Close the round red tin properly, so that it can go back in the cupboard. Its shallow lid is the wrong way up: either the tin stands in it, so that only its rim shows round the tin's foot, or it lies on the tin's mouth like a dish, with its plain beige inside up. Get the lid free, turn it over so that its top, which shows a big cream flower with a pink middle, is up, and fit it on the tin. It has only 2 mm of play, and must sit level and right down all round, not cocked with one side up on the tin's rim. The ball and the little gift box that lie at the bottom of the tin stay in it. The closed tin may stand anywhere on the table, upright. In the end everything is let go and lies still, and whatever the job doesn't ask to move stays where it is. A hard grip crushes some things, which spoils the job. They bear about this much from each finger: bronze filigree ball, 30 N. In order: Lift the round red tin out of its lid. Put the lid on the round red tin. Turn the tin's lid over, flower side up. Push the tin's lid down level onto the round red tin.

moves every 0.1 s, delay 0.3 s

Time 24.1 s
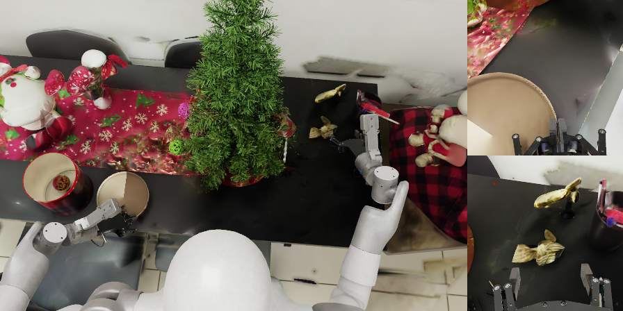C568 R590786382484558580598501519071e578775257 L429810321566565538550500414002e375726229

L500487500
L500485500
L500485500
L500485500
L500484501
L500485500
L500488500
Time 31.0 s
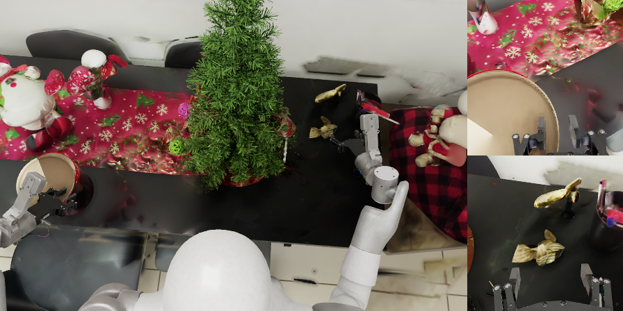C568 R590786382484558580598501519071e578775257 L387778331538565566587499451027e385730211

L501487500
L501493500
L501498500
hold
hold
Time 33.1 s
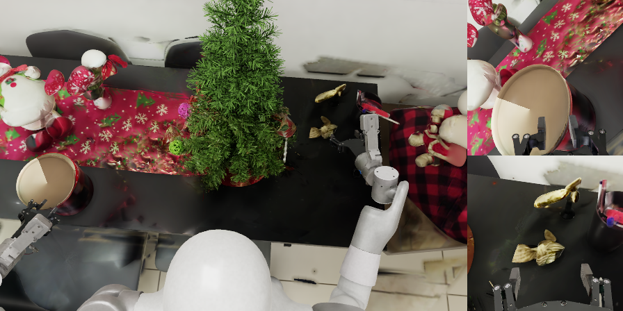C568 R590786382484558580598501519071e578775257 L378771319521551583570552451027e401734195

L491502493508502509518
L491503493507501508513
L492503494507501507500
L492503495507501507500
L492503495506501506500
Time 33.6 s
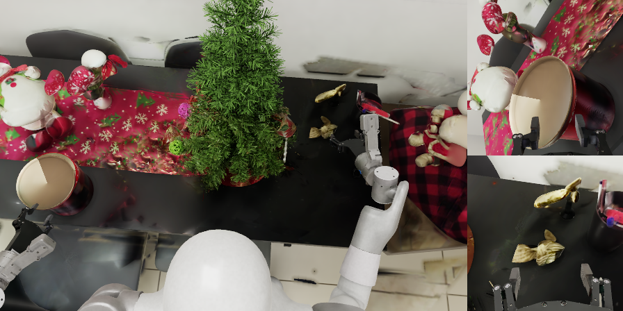C568 R590786382484558580598501519071e578775257 L373772315516542589558569457044e407737192

L494502496506501505500
L494502496505501505500
L494502497505501505500
L494502497505500505500
L495502497504500504500
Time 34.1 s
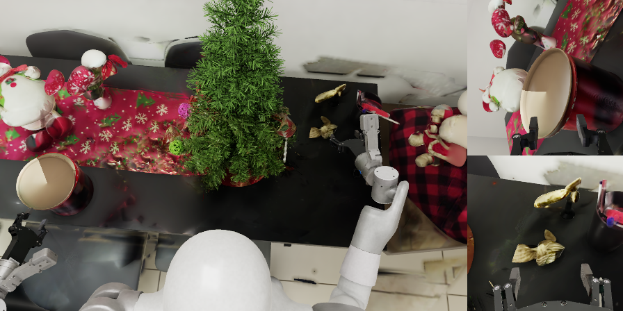C568 R590786382484558580598501519071e578775257 L370773313514534593546581464046e411742193

L496501497504501503500
L496501498504501503500
L497501499502500502500
L497501498502500503500
L496501497503501504500
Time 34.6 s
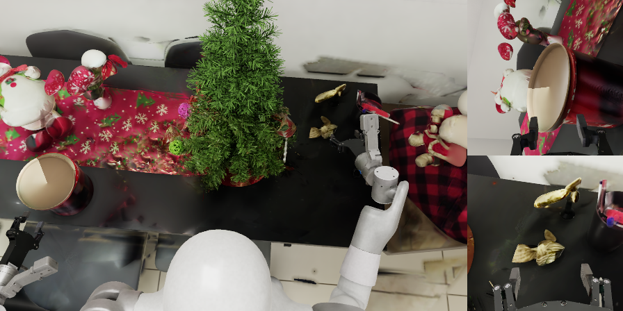C568 R590786382484558580598501519071e578775257 L368773311514529595539586468046e413746194

L495501497504500503500
L495501498504500504500
L495501498504501504500
L495500498504501503500
L495501497504500503500
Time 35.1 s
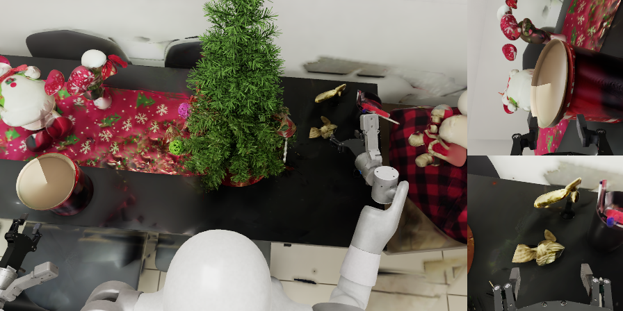C568 R590786382484558580598501519071e578775257 L366774310513525596533590472046e415749195

L497500498503500502500
hold
hold
hold
L501503506504500504500
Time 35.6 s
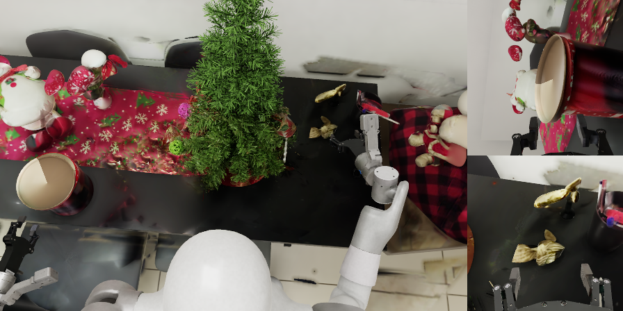C568 R590786382484558580598501519071e578775257 L365775309513521597528593476046e416753198

L502505511507501508500
L502504512508501507500
L500503512509500507500
L501504513509500508500e510522522
L501503513509500507500e506516519
L503504511507501506500
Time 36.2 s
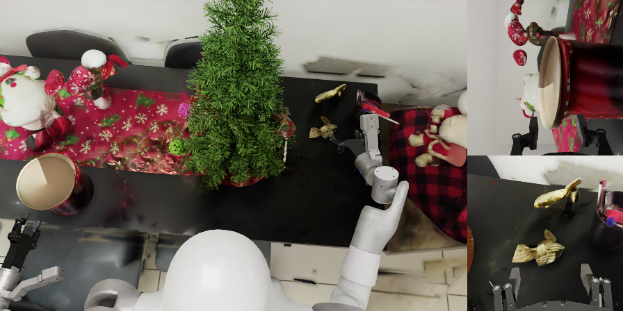C568 R590786382484558580598501519071e578775257 L365777312513515598518597483046e420761204

L502504511507501505500
L501502511507501505500e497503507
L502503508504501504500
L501502507502500502500
L501501508502500501500e492494495
